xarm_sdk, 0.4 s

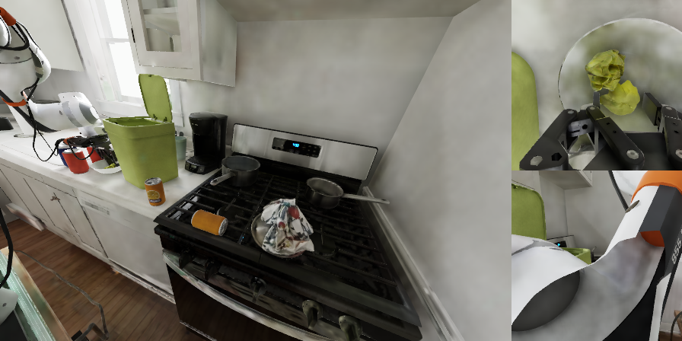R 471 393 26, 15 -10 -98, -12 99 -12, 57. Camera 139 -589 438, 82 37 -44, 46 -88 10
arm.set_servo_cartesian([471.0, 392.7, 26.4, -173.2, 7.8, -172.0])
arm.set_gripper_position(546)

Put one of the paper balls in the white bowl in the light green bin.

arm.set_servo_cartesian([470.1, 384.9, 24.5, -172.2, 8.8, -171.8])
arm.set_gripper_position(3)
